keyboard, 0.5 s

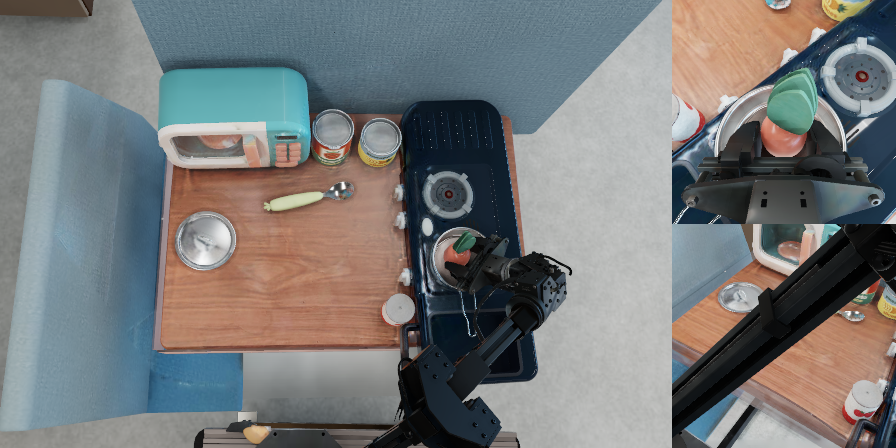R 246 836 178, -49 79 37, 61 0 80, 37. Camera 911, 6 96 26, 100 -6 0

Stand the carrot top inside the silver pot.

> a1 w1 z15
